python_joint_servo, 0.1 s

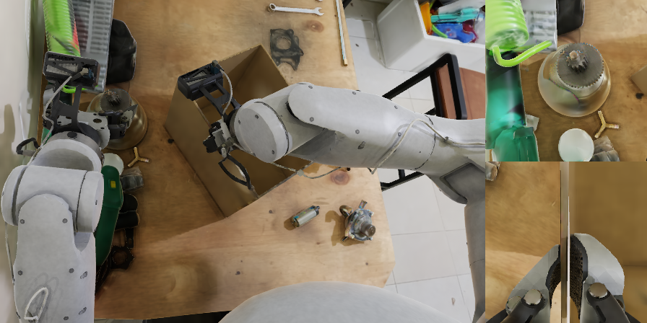R joints 2 -72 0 -100 -7 54 72, 399 36 214, 27 16 -95, 50 -87 -1, 5. L joints 88 -85 -94 -127 78 -6 -63, 463 245 222, 83 -12 -55, -13 -99 2, 121. Camera 151 192 848, 29 -30 -91, -9 -96 28
right.servo_j([0.033, -1.260, -0.006, -1.745, -0.123, 0.938, 1.256])
right.gripper.move(0.005)
left.servo_j([1.539, -1.488, -1.640, -2.218, 1.357, -0.106, -1.101])
left.gripper.move(0.121)

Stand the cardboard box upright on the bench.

right.servo_j([0.038, -1.265, -0.017, -1.745, -0.120, 0.939, 1.247])
right.gripper.move(0.000)
